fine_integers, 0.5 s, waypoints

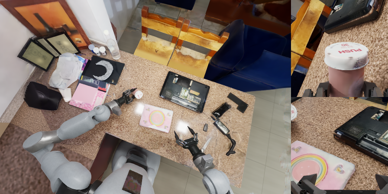R 390 -172 147, 60 54 -59, 63 -78 -7, 89. L 532 193 58, 80 -41 -43, -57 -34 -75, 48. Camera 322 36 916, 22 9 -97, 37 -93 0
39000,-17206,14655,-23934,-8015,-11751,8867,53233,19348,5751,-18346,16248,-15046,4820

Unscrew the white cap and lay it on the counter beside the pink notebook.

44550,952,14051,-22403,-10000,-10715,8828,53508,19303,5970,-18111,16279,-15018,483
